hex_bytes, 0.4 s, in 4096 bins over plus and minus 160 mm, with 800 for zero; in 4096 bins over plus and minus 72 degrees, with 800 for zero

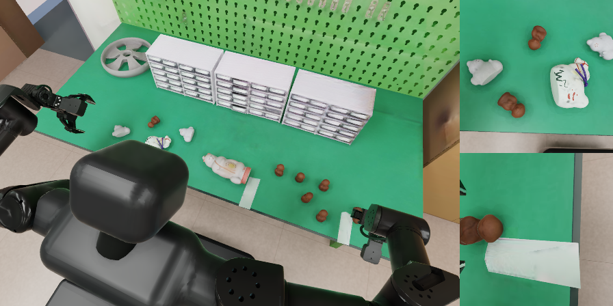R 493 971 289, 14 91 39, -94 0 34, 61. L -533 811 620, 32 91 25, -28 34 -90, 107. Camera 1040, 0 87 50, 100 0 0

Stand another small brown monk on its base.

80A80AA337E680A7D86B2800800800800800800000
